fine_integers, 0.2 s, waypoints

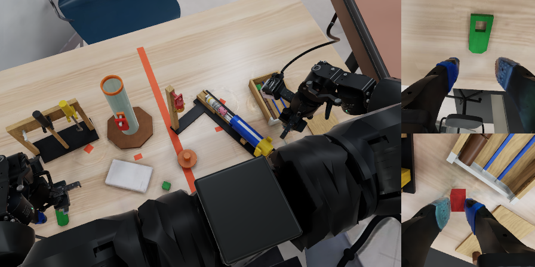R 221 -275 42, 6 5 -100, 55 -84 -1, 15. L 214 307 43, -16 2 -99, 2 -100 -3, 38. Camera -46 67 798, 39 -16 -91, -37 -93 0
22133,-27508,4213,-29777,-8849,-1140,1516,21412,30711,4322,-31070,-408,2570,3801

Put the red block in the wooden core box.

23473,-27811,6712,-30209,-7516,-1346,0,21417,30712,4320,-31071,-408,2565,3856
